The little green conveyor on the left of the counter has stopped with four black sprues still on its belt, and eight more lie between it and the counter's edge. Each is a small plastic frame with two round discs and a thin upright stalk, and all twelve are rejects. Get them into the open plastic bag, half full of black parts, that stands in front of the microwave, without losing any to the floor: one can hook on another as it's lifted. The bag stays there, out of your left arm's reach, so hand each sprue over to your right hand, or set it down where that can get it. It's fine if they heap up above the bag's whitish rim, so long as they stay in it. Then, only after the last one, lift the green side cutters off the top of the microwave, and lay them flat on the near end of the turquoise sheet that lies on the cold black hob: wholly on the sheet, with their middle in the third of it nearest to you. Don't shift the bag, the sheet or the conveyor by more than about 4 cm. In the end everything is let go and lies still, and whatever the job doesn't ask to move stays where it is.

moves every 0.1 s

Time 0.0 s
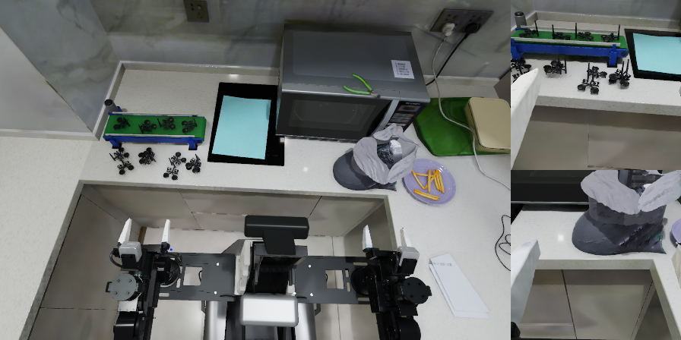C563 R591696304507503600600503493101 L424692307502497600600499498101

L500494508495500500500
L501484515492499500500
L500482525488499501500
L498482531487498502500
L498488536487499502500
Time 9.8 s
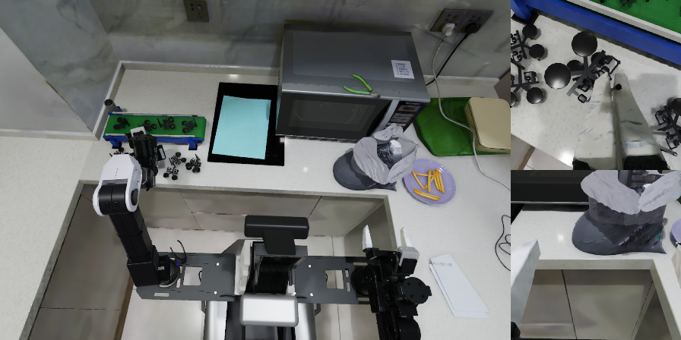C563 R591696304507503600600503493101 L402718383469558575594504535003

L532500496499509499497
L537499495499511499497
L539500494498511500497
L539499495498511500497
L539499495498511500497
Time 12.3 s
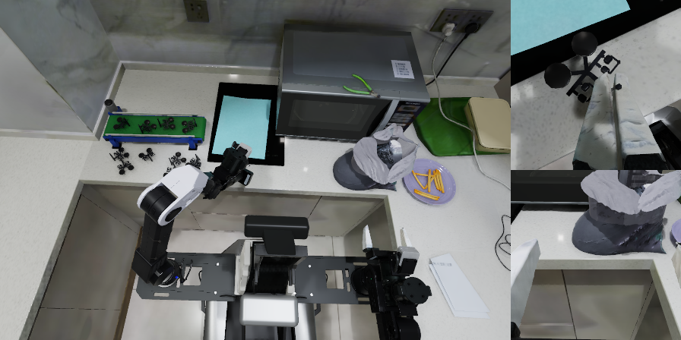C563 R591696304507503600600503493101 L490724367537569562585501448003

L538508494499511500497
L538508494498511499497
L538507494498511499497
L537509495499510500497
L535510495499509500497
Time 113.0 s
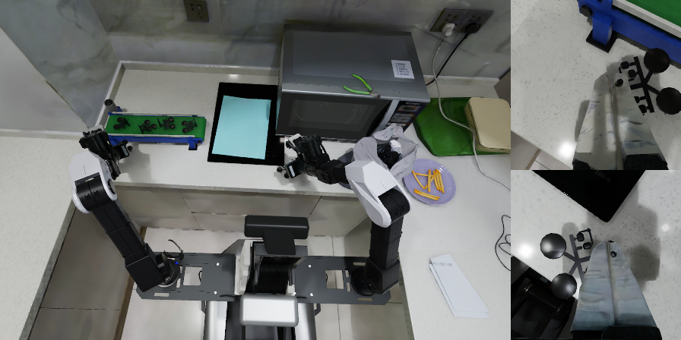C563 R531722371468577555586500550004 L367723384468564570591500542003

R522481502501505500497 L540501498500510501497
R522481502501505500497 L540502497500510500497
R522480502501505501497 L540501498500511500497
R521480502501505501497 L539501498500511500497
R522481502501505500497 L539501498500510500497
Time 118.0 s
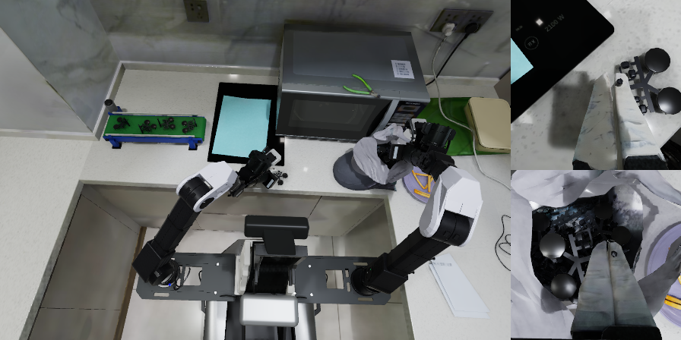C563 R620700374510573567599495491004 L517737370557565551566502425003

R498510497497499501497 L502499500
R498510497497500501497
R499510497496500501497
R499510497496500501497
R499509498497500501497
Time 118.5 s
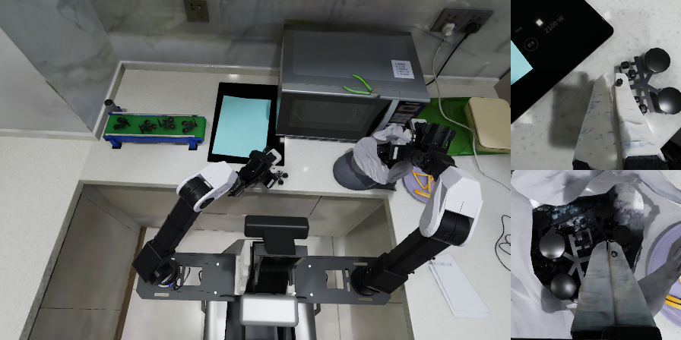C563 R620700373509574567599495491004 L517737371557565551566502425003

R499508498
R499508498
R499507498
R499507498
R499507498
R499507498
R499506498
R499506498
R499506498
R499506498
R499506498
R499507498
R500503499499500500521 L500499499500500500540
R500498499500500500521 L500498499500500500540
R500486500502500500514 L498492498500500500540
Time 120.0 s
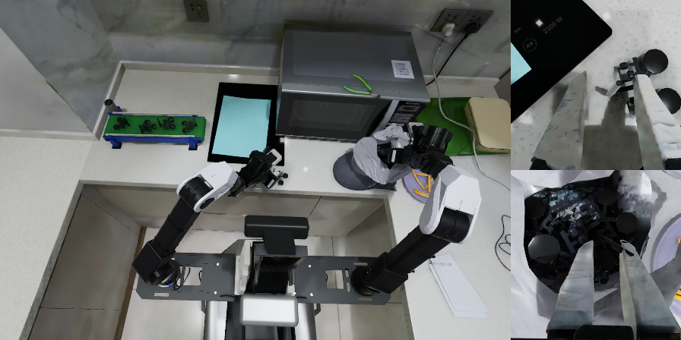C563 R620705372508577563600497491022 L517737370557564551566502425033

R500470502504500499500 L496485497500500500531
R490464500505497499500 L493475496500500500518
R479464499506495499500 L490471496500499500507
R470475497506493499500 L483473501501497499500
R465483498506492499500 L477477506501495499500
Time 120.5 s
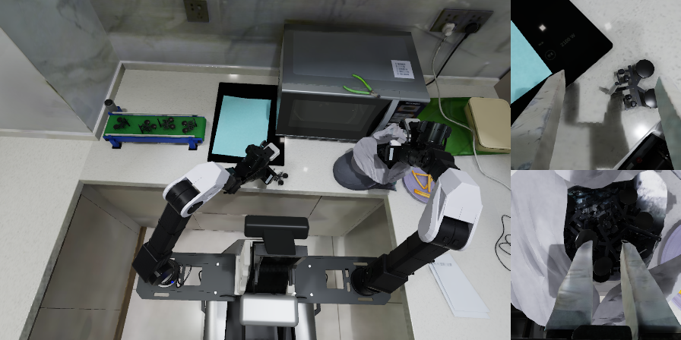C563 R612698370504578563600497497023 L514724370557562553567502426064

R463490497505492499500 L470487510501493500500
R462491497504492500500 L469493512501493500500
R462491497504492500500 L468496513501492500500
R462490497505492500500 L469496514501492500500
R462491497505492500500 L469494514501492499500
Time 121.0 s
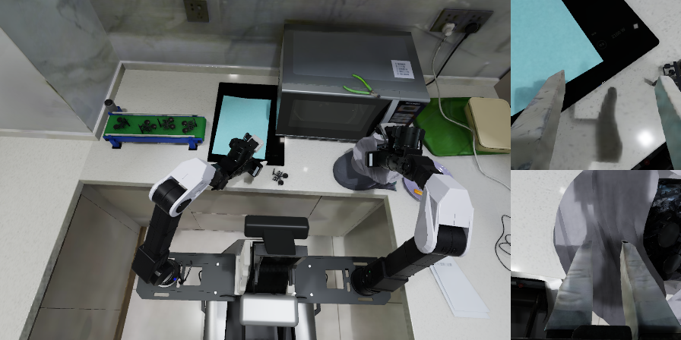C563 R596700367497578562600498508023 L501721376551562560575502434064

R462492497505492500500 L469494514501492499500
R462493498505492501500 L469495514501492499500
R462495497504492501500 L469495514501492499500
R463497497504492501500 L469495514501492499500
R463498498504491501500 L469494514502492499500
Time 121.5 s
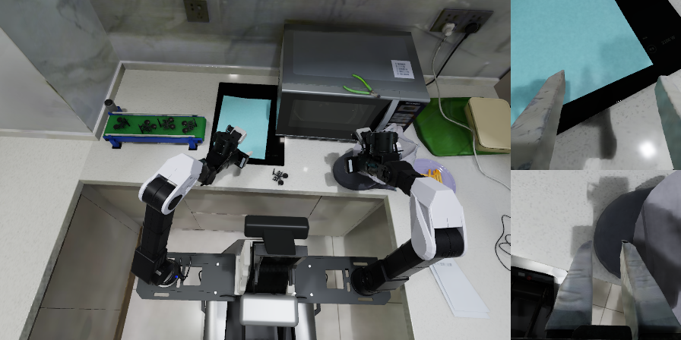C563 R579703365489578561598498520023 L488718383544559568583502444064

R463501498504492501500 L469494513502492499500
R464502498504492502500 L468495513501491499500
R463505497503491502500 L468495513501491499500
R464506497503492502500 L469495513501492499500
R464507497503492502500 L469495513501492499500
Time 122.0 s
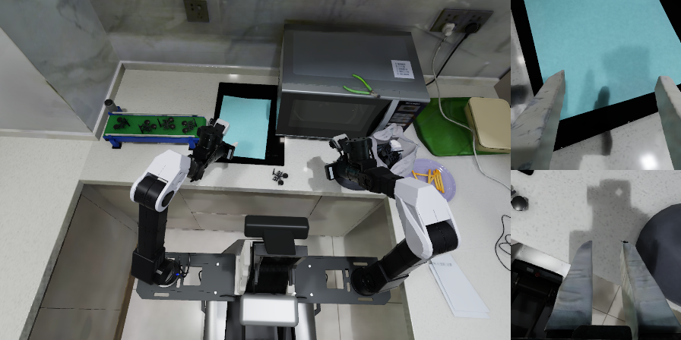C563 R561709362480578560594499534023 L472715391535556575590502457064

R464508497503492501500 L469495513501492499500
R464508498503492502500 L468496513501492499500
R464508498502492502500 L468496513501492499500
R464509498502492502500 L468496513502492499500
R463509498502492502500 L469497513502492499500
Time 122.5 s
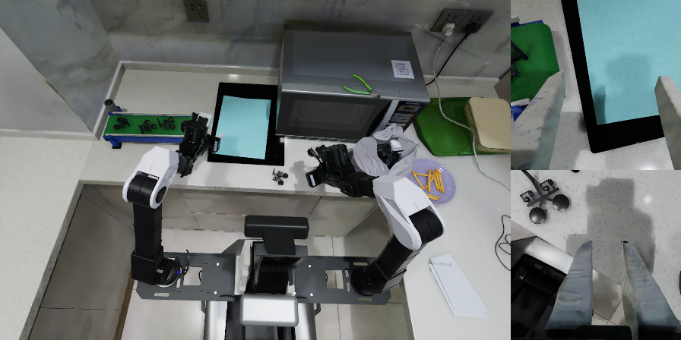C563 R546717360472578556589499545023 L458713397525554580595501469064

R464509497502492502500 L469498513501492499500
R465508497502492502500 L470497512501492499500
R476503499502495502500 L479498508501495500500
R479501501502496502500 L483499506500496500500
R479499502503496503500 L483500506500496500500
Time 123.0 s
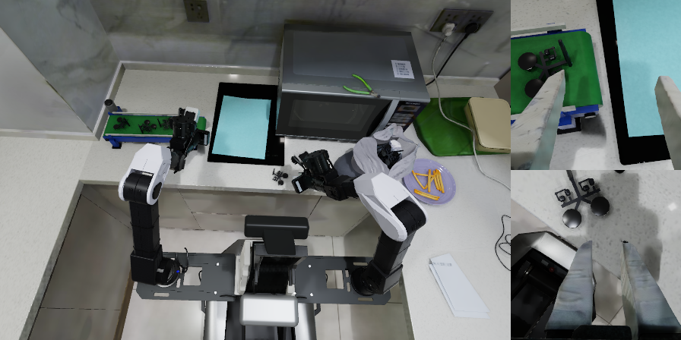C563 R535724358467579552584500554023 L448711402518552584598500479064

R478499501503496503500 L482500506500495500500
R481498501503497503500 L484500505500496500500
R483496502503497503500 L488500504500497499500
R485494504503498503500 L490500503
R487493504503498503500 L492501502500498500500
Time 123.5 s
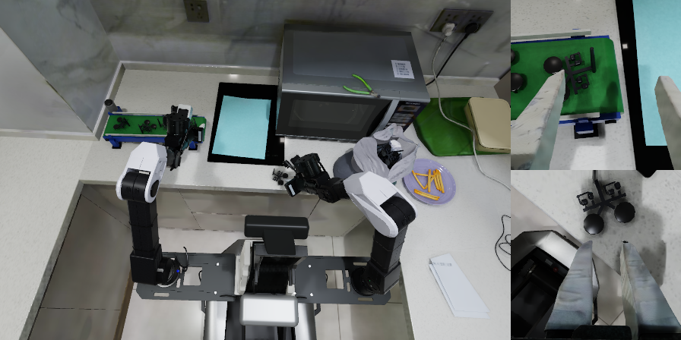C563 R529727357465579550582500558023 L442711405514551585599500484064

R487493504503498503500 L492501502
R487492504503498503500 L493501502500498500500
R487492504503498503500 L491501503
R489490505503499503500 L494501502
R491489505503499503500 L496501501
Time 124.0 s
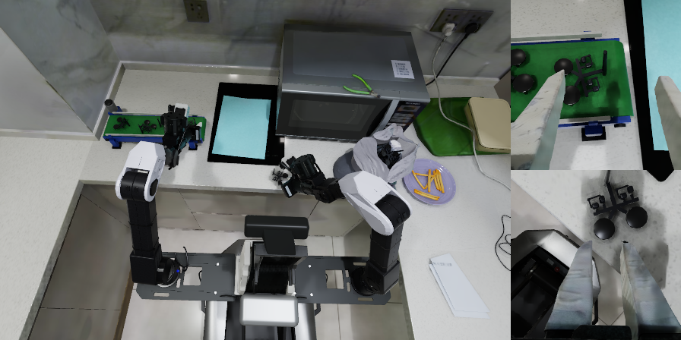C563 R526729356464579549580500559023 L439711406512551585599500486064

R493488505504500504500 L498501500
R494488505503500503500
R494488505503500503500
R495489505503500503500
R495490504503500503500
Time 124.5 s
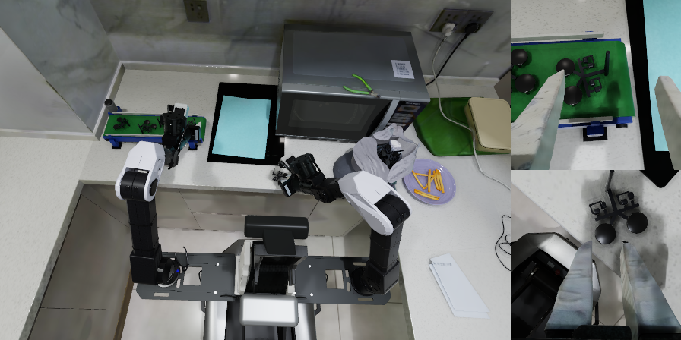C563 R525728357463578550580500559023 L439711406512551585599500487064

R497494502
R498496501
R499498501
hold
hold
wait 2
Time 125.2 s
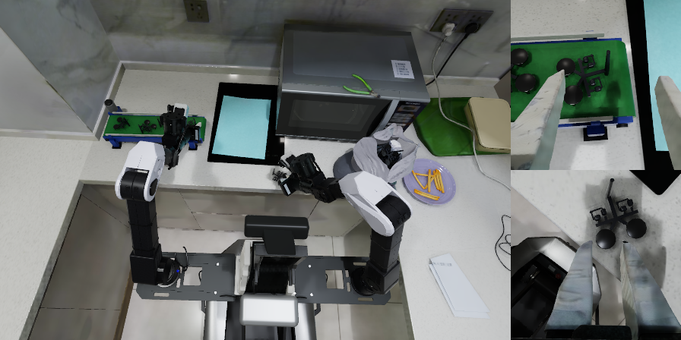C563 R525727357462577551580500559023 L439711406511551585599500487064

R497503505 L500504504500500500462
R493506509 L501508508500500500462
R490510513 L501512511500500500476
R490516513 L501512513500500500495
R490517513 L502511514
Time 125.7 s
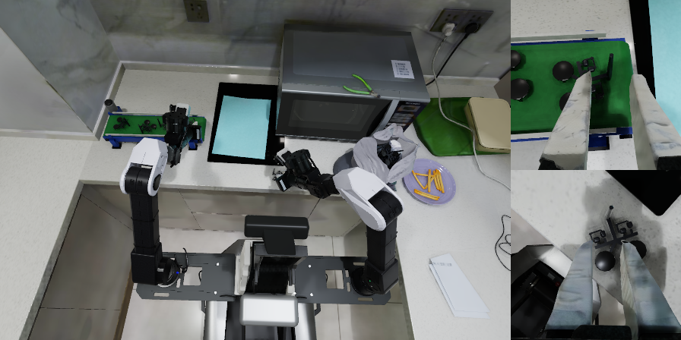C563 R521728363461576553580500559023 L439716410511552585599500487027

R490517512 L502510513
R493513508 L501507509
R494511507 L501505507
R495510507 L502504507
R495509507 L502504507
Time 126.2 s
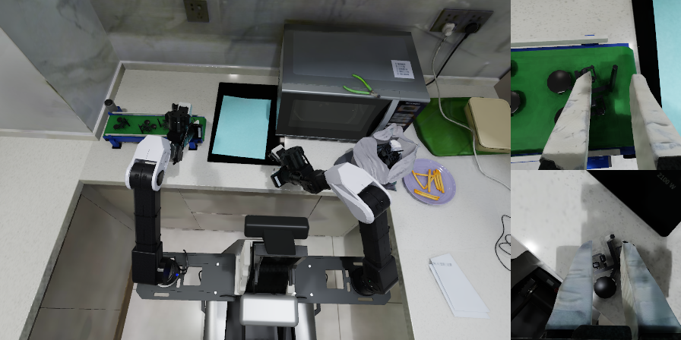C563 R517732367461576553581501559023 L439719414511552585599500487027

R496509505 L501505506
R498507503 L501502504
R498507503 L501502504
R497507503 L502502505
R496507504 L501504506
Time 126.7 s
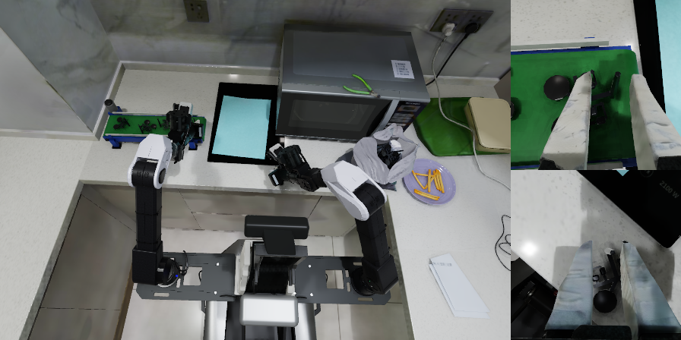C563 R515733370461576552581501559023 L439721416511552585599500487027

R498507503 L501503504
R499506501 L501500502
R501504500 L501498501
R501503499 L502498501
R501502499 L502498501
R501502500 L501499500
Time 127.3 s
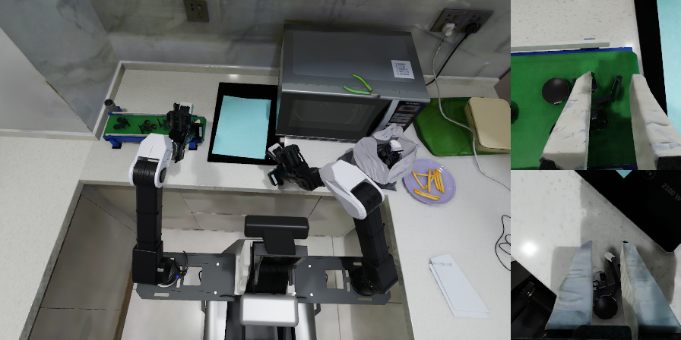C563 R515734370461576552580501559023 L439722417511552585599500487027

R501502499
R500502500
hold
hold
R500500500500499500476 L500500500500500500473
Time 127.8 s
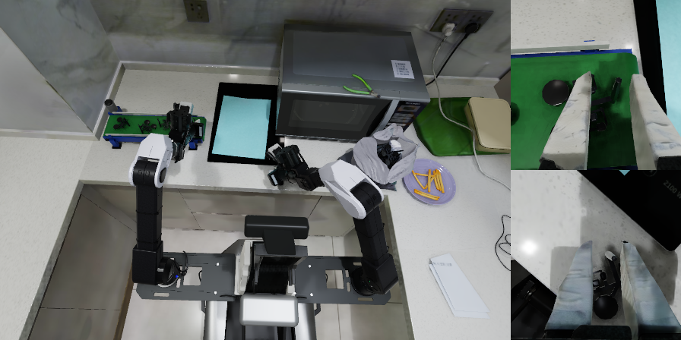C563 R515735370461576552580501559017 L439722417511551585599500487020

R500499500500499500476 L500500500500500500473
R500499500500500500489 L500500500500500500487
R500500500
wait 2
R500489500 L500490500
R500477500 L500480500
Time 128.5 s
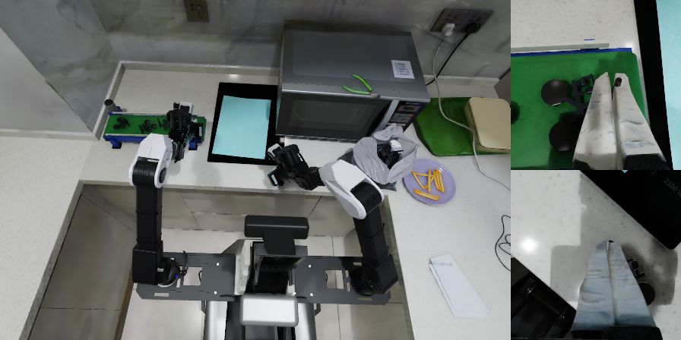C563 R515734370462578550580500559003 L439721416511552584599500487004

R499469500 L500472501
R498463502 L501468502
R499475502 L501480501
R499487502 L500492501
R499496500
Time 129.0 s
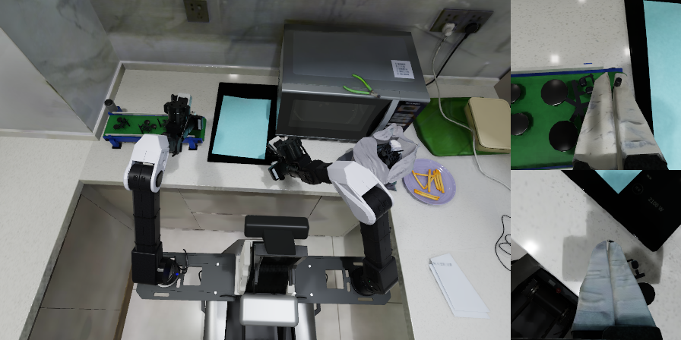C563 R515724370461576552580500560003 L440711417512550586599500487003

L499502499
hold
hold
R508495502500502500497 L507501496500501500497
R517490504500504500497 L515501492500503500497
R526484506501507500497 L523501487500506500497
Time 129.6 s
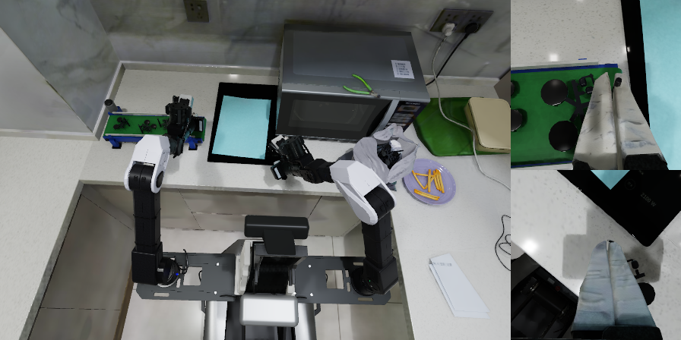C563 R518722371463577552582500557003 L442712415513551585599500485003

R531479507501508500497 L529501485500507500497
R533478506501508500497 L530501484500507500497
R533477507501508501497 L530502484500507500497
R533477507501508501497 L530502484500507499497
R534478507501508501497 L530503484500507499497
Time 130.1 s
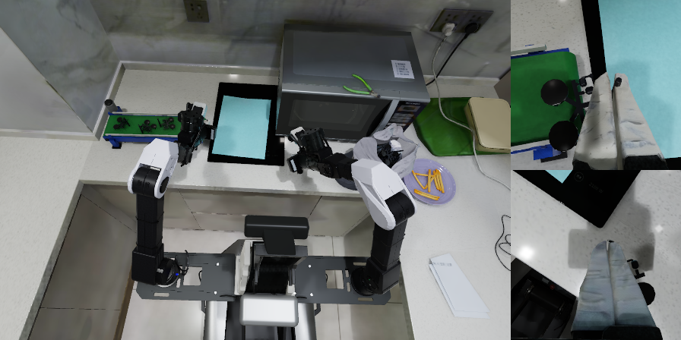C563 R533714373470577556588500547003 L455713408522551583597500474003

R533478507501508501497 L530503483500507500497
R533478507501509500497 L530504483500507500497
R533478507501509500497 L530504484500507500497
R532476507501508501497 L529505484500507500497
R533477507501508501497 L529505484500507500497
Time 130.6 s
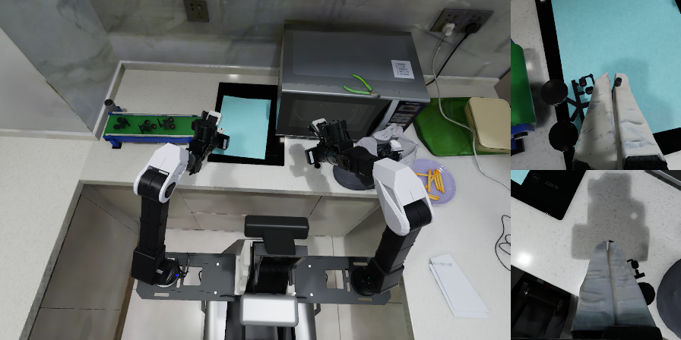C563 R549705375478578559594500535003 L469715400532551580593500463003

R533477508501508500497 L529506483500507500497
R533478508501508500497 L529506483500507499497
R533478508502508500497 L529507483500507499497
R534481507502508501497 L529507484500507500497
R534482506501508501497 L529508484500507500497
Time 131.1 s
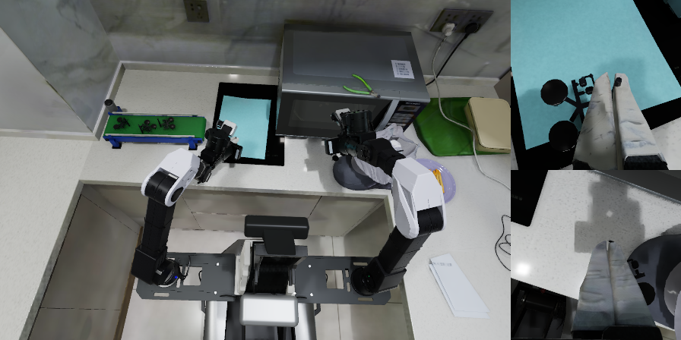C563 R563697378485577562597500524003 L481718393541550576588500453003

R536485506501508500497 L528508484500507500497
R536487507501508500497 L528509484499507500497
R537490507500509500497 L528509484499507500497
R538492508500509500497 L528508484500507500497
R538495508501508500497 L528509483500507500497
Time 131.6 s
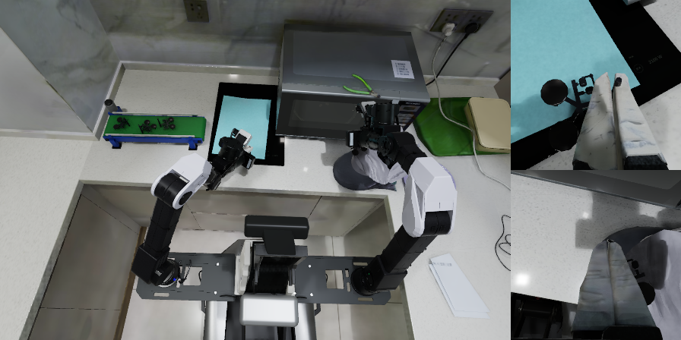C563 R581691381494576564600500509003 L496721385550550571582500442003

R538498507500508500497 L528509483499506500497
R538500506500508500497 L528509483499506500497
R538499507500508500497 L528508484500507500497
R539499507499508500497 L528508484500507500497
R539499507500508500497 L528508484500507500497
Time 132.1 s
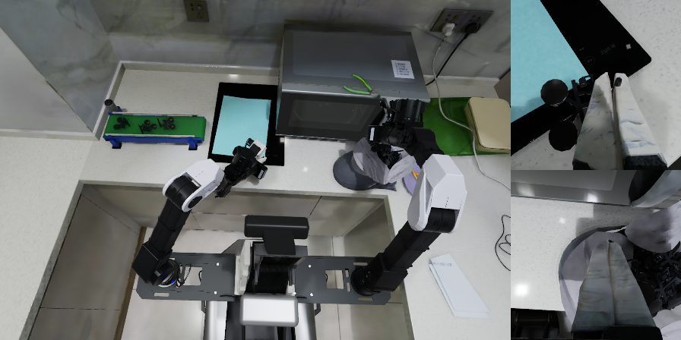C563 R599689383502576565600500497003 L508726376557551564575499434003

R539500507500508500497 L529509484500507500497
R538501507499508500497 L529508485500506500497
R537505507499508500497 L528510485500505500497
R535510507499507500497 L527510485500505499497
R522510504499505500497 L517508490500503500497
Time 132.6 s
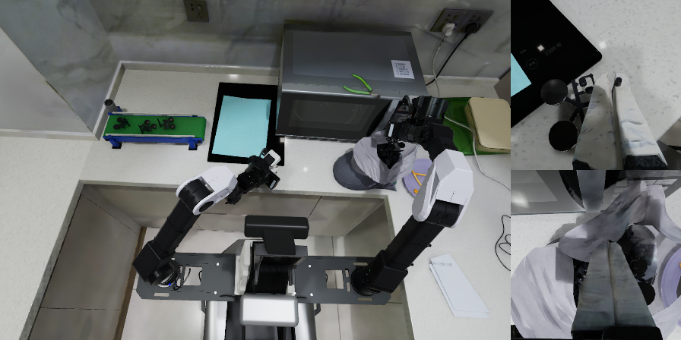C563 R614690385509576564599500485003 L519730369562551559569499427003

R512515503 L514508493
R505519501 L514507493500501500497
R504521499 L514507492
R504517499 L512507493500502499497
R503514500 L510506495
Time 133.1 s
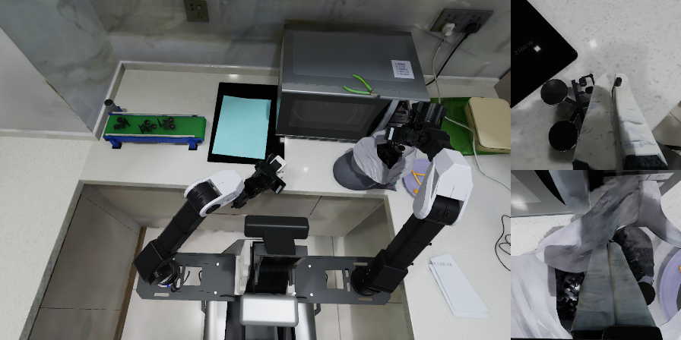C563 R618697386511576564599500483003 L525734366564552557567500426003

R501512499 L507505497
R500511499 L506504497
R501511499 L506503497
R501510500 L506503496
R501510499 L507504496
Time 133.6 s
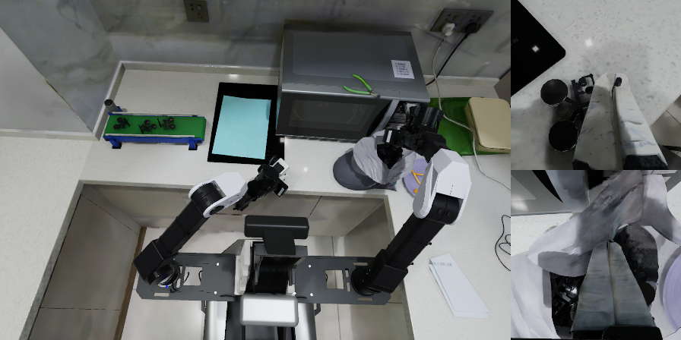C563 R618700387511575565599500483003 L528736364564552557567500426003

R501509498 L505502498
R500508498 L503501499
R500508497
R500508497
R500508497
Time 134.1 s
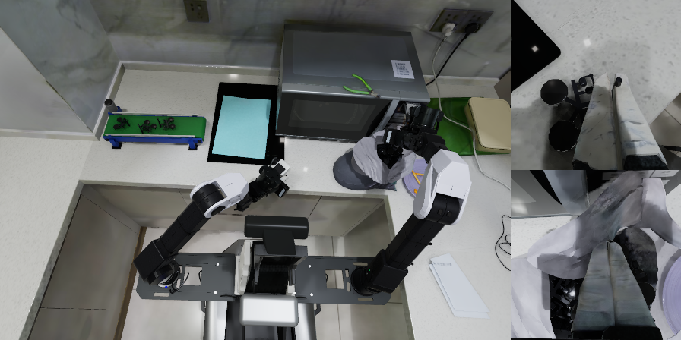C563 R618700387511575566599500483003 L528737364564552557567500426003

R500508498
R500507498
R500507498
R500507498
R500506498
R500505498
R500505498
R500504498
R500504498
R500504498
R500504498
R500504498
R500504498
R500504498
R500504498
R500504498
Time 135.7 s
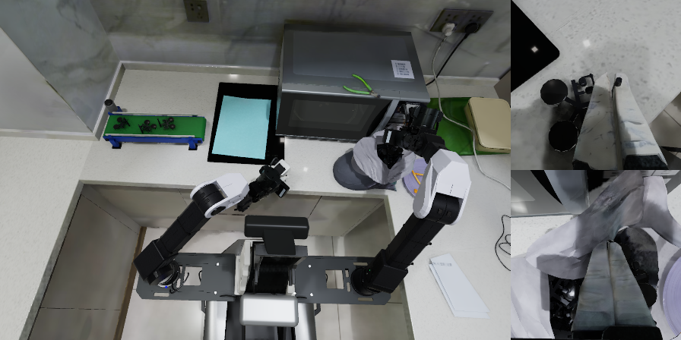C563 R618701387511575565599500484003 L529736364564551557567499426003

R500501499499501500521 L500499500500500500540
R500498500500500500521 L500498499500500500540
R500488501502499500514 L497490497500500500540
R501471504506500499500 L495482495500500500531
R496463501506499498500 L490471496500499500518
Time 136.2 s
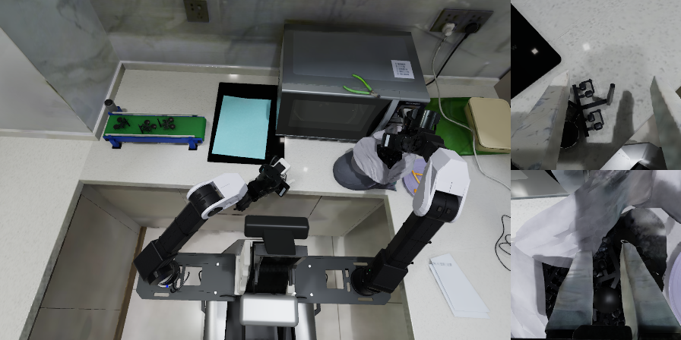C563 R618705384509580559599501483023 L528732363564551557567499426060

R490458500507497498500 L484469497500498500507
R481464499508495498500 L476475503500496500500
R475472498508494498500 L469482510500494500500
R472480496507493498500 L465491514500492501500
R472483496506493499500 L464495515499492501500
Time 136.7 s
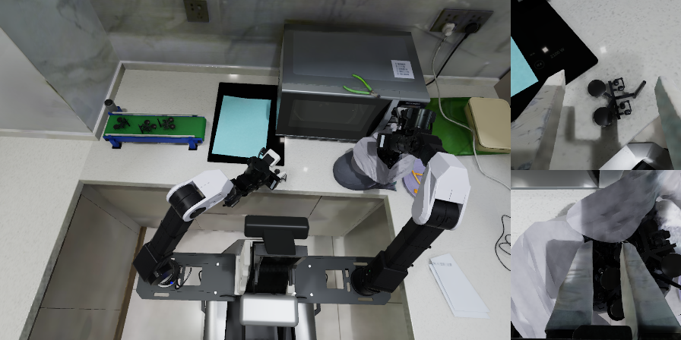C563 R610700381506580560599501489023 L518722366561550562572499430064

R471483496507493499500 L464496516499492501500
R471483497507493499500 L464494517500492500500
R471483496507492499500 L464494516500492500500
R471483497507493499500 L464495516500492500500
R471484497507493499500 L465494516500492500500
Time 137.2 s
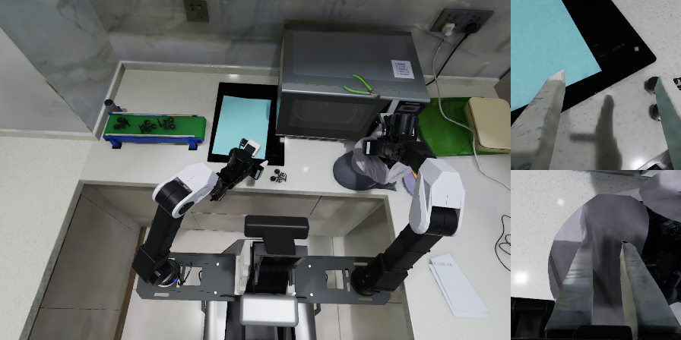C563 R596702377499580560600501501023 L500719376550550571582500442064

R470484497507493500500 L465494516500492500500
R471485497507493500500 L465494515500492500500
R472486497507493500500 L465495515499492501500
R471487497507493500500 L465495515499493501500
R471488497507493500500 L465494516500493500500
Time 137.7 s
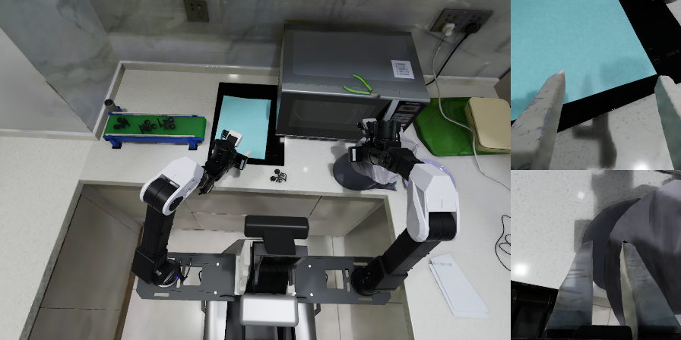C563 R583704373492580560599501512023 L484717383540551576589499454064

R471489497506493501500 L464493515500492500500
R471490497506493501500 L464494515500492501500
R471491498507493501500 L465493514500492500500
R471493498507493501500 L465494514500492500500
R472494498506493501500 L464495513500492500500
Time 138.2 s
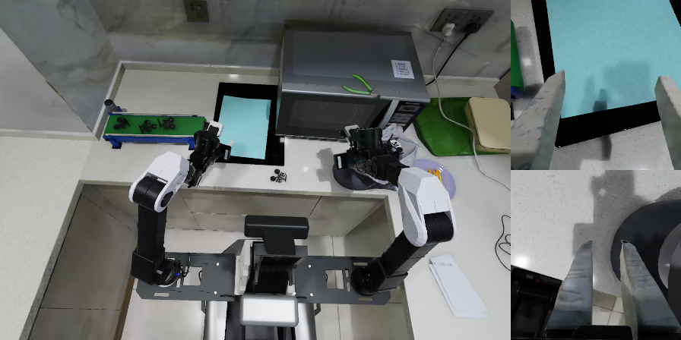C563 R571708369486579559597501522023 L468715391529551581594499466064

R472494498506493501500 L463495512500492500500
R472495498506493501500 L463496511500492500500
R472497498506493501500 L463495510500493500500
R472498498505493502500 L463496509500493500500
R472499498505493502500 L462496509500492500500
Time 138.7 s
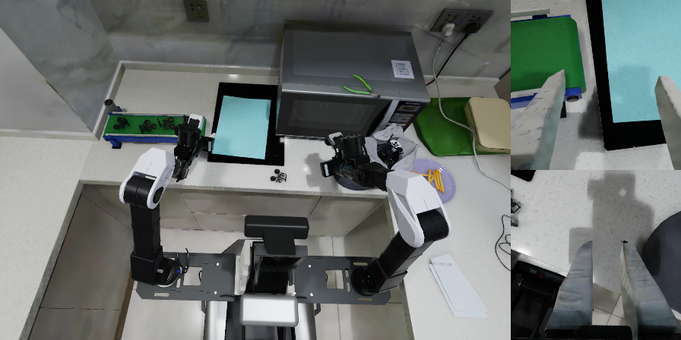C563 R559713366480579558595500533023 L451713397518551584598499479064

R471499499505494502500 L462497508500492501500
R471499498505493502500 L462498507500492501500
R471499498505493502500 L462499506500492500500
R471499498505493502500 L461500505499492500500
R470499499505493502500 L461500505499492500500
